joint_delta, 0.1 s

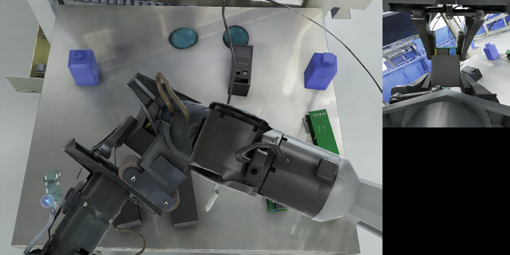R joints 67 92 -87 -24 61 -71, 236 48 215, 52 30 -80, -44 -71 -55, 34. L joints -77 69 -13 -57 -64 -116, 218 82 181, 88 -47 -3, -41 -74 -53, 40. Camera -4 20 712, 41 -1 -91, 1 -100 2

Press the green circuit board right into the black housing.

R500501499501502498466 L500500500500501500460
